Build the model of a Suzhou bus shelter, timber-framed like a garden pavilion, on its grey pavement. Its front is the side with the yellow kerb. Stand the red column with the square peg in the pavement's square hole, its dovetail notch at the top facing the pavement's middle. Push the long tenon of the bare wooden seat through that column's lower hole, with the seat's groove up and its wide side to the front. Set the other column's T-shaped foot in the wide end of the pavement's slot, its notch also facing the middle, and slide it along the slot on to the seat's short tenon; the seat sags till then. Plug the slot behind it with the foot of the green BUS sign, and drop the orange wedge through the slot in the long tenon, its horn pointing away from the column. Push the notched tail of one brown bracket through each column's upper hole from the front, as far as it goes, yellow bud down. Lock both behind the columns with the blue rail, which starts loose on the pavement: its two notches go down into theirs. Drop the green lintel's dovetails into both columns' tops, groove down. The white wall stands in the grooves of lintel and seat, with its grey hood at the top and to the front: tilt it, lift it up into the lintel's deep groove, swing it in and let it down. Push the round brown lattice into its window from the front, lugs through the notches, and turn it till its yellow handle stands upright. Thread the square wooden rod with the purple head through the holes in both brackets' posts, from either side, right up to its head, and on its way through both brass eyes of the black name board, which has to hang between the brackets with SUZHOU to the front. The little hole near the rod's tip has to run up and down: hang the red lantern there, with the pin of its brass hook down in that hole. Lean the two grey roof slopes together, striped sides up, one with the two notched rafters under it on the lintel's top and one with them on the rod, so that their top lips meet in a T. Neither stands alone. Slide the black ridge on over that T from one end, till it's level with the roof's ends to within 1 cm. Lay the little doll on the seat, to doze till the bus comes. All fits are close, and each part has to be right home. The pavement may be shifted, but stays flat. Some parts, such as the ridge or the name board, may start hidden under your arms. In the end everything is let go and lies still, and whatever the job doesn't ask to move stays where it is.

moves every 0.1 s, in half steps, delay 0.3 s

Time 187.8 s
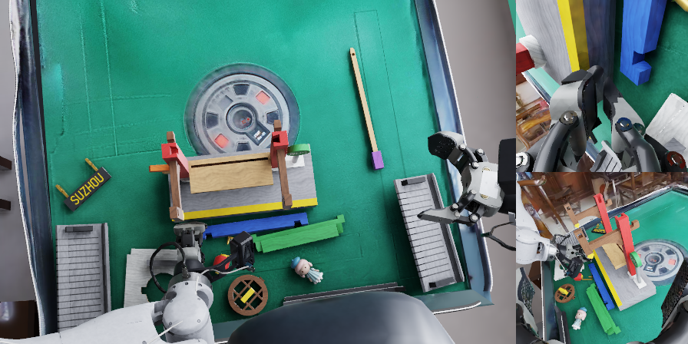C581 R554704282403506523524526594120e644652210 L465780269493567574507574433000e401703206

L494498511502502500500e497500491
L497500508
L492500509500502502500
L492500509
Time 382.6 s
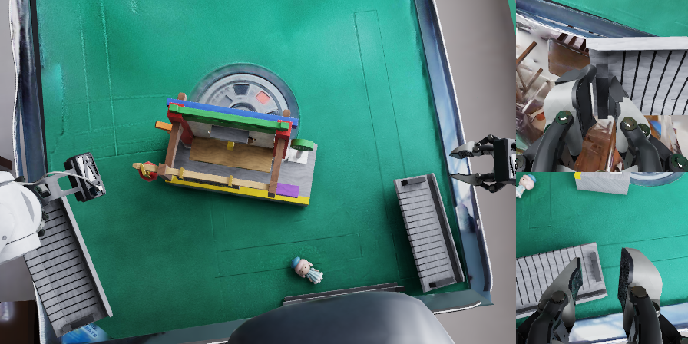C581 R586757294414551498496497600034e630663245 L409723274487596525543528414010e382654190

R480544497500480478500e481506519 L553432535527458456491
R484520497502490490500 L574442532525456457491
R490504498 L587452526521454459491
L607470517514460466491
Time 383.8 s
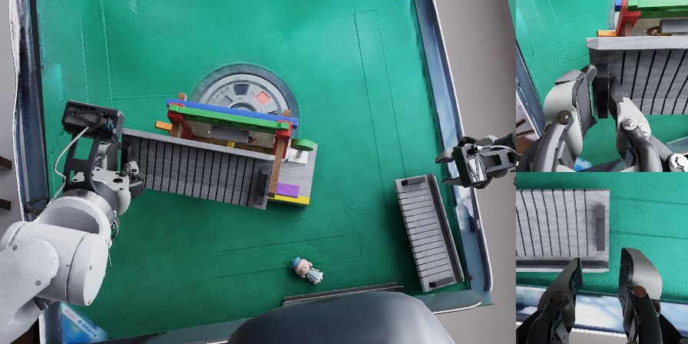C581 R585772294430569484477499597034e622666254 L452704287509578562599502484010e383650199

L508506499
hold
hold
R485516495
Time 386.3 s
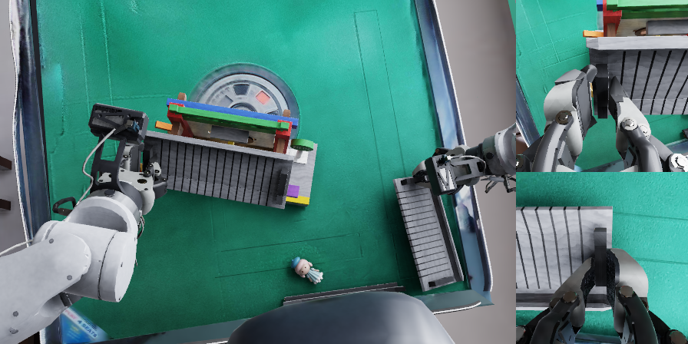C581 R576781291430570484477499597010e619670256 L457708287510578561599501483010e385652205

hold
R498476500
R498452500
R497442508498508498491
R494448513497516495491
R487442516495526493491
R485434518496532489491
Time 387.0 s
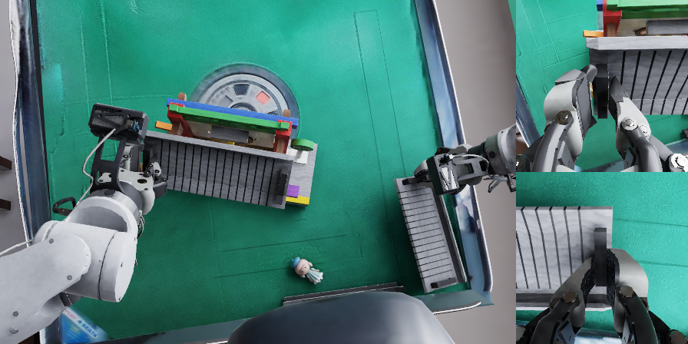C581 R576775291431571485479501598010e623665254 L457708287510578561599501483010e385652205

R477408515491536490491
R471386514489540492491
R467376515489538492491
R467376513489534492491
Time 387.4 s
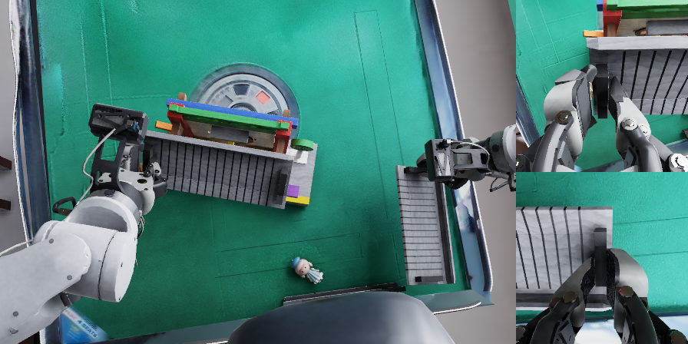C581 R574763294435576496503508600010e629655245 L457708287510578561599501483010e385652205

R467380515489532492491e509444457
R465384515487530492491e497442467
R459388516487530494491
R463394516485530492491
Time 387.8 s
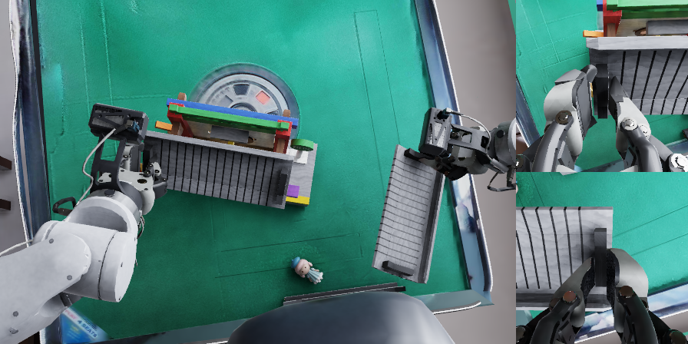C581 R568740296442581505531517593010e633642235 L457708287510578561599501483010e385652205

R461402516484530489491
R456408519484530487491
R446414520484530487491e450442510
R442416521484532487491e447450516
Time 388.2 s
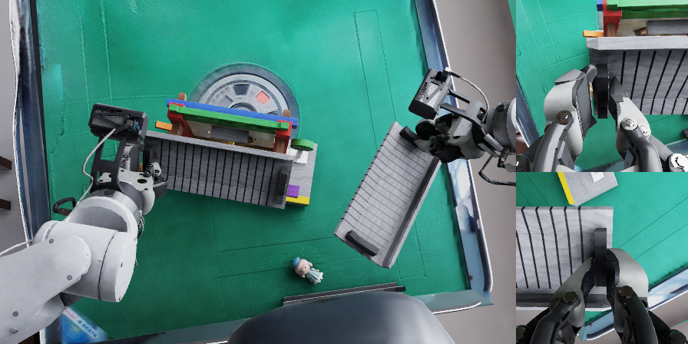C581 R559717299448585507557528577010e627627233 L457708287510578561599501483010e385652205

R428422521478536486491
R417430523475540482491
R408452519473540477491
R404470517472540475491
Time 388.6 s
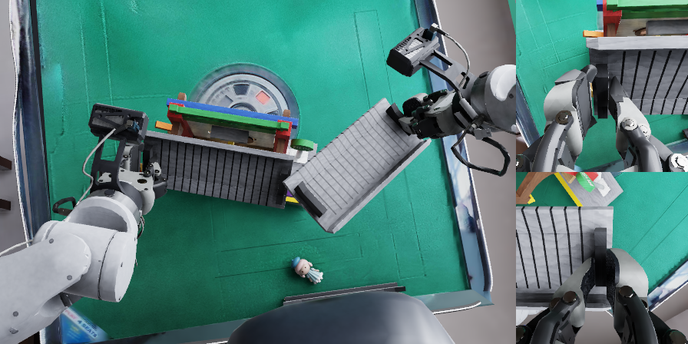C581 R549703302456590506575533557010e615617236 L457708287510578561599501483010e385652205

R406498507470538473491e382498566
R404514505468536471491e380518567
R410534493468534472491
R416546492472532471491
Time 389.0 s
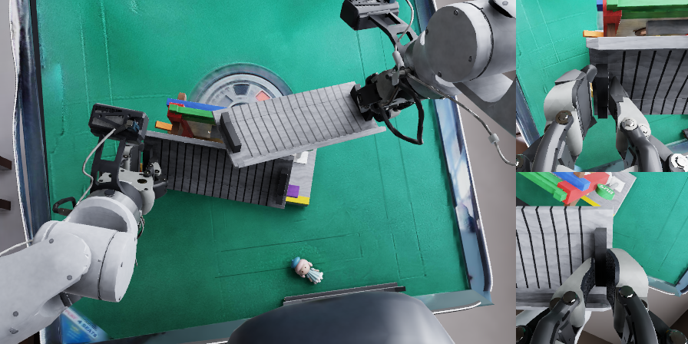C581 R529696305475597495595525518010e590612247 L457708287510578561599501483010e385652205

R437546490478526474491
R451542492485520479491
R469532493490518484491
R475526492494514487491
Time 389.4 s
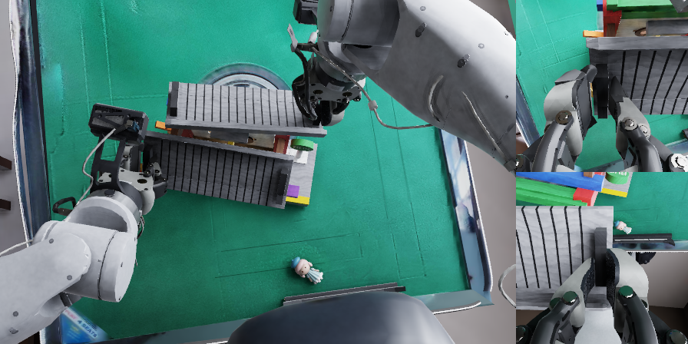C581 R515703302491598480599508492010e570617256 L457708287510578561599501483010e385652205

R486514498499508494491
R494506501e481498495
Re487496494
hold
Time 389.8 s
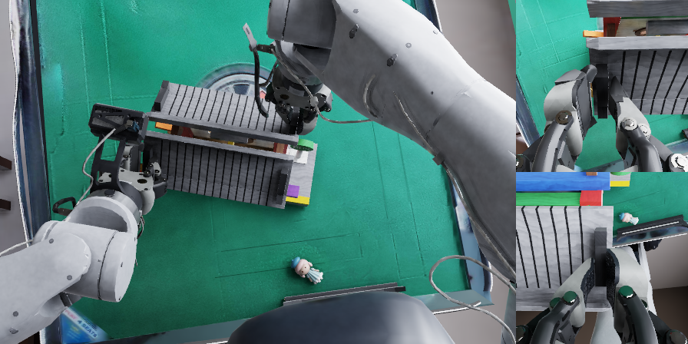C581 R511707301495597477599501483010e561620258 L457708287510578561599501483010e385652205

hold
hold
R500504498 L500506502
R501510496 L499512504
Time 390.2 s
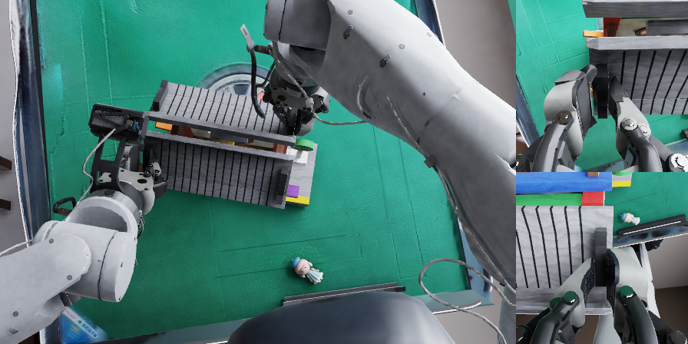C581 R511707301495597477599501483010e560620257 L457708287510578561599501483010e385652205

R499512494502498500491 L499516504
R499514496e487492490 L501516504498500498491
R499510496502498502491e484490487 L502514502
R506510501505500497491 L500512500496500501491
R502508498504500499491 L500512498494500501491
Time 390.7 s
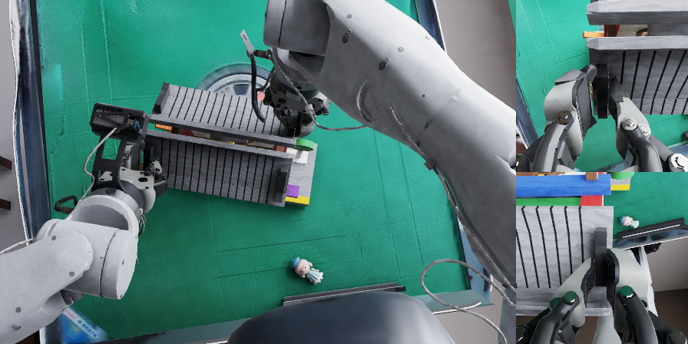C581 R511710300494597478599502484010e560619257 L457710288510578562599500483010e385652206

R500508498504500499491 L500510500494500501491
R498504498506500499491 L500506500494500501491
R496502497506500499491e486486484 L500504500494502501491
R499500496506500499491e484486483 L500502502494500501491
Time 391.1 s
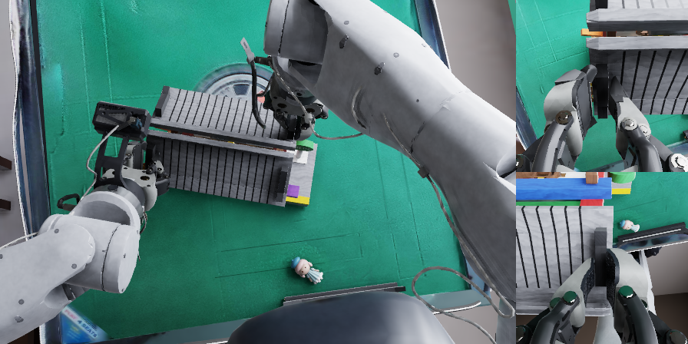C581 R512712300496598482599501484010e558617255 L457712289510580559599500484010e385653208

R504502501507500497491 L500502502494500501491
R500502498506500499491 L500502502494500501491
R500502498506500499491 L500502502493500503491
hold
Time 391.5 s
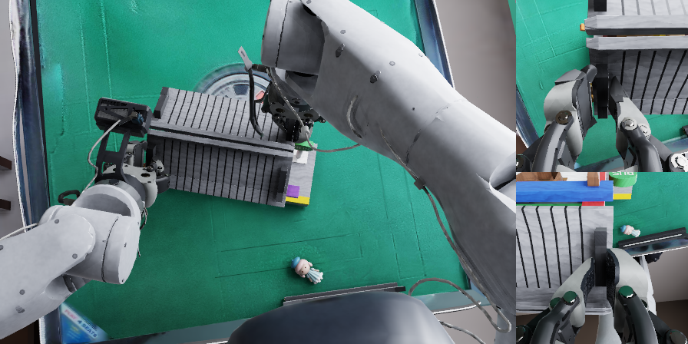C581 R511712300497599486599501484010e557616253 L457713289510583555599500483010e386652209

hold
hold
hold
R498500498500500500518 L498502500500500500518
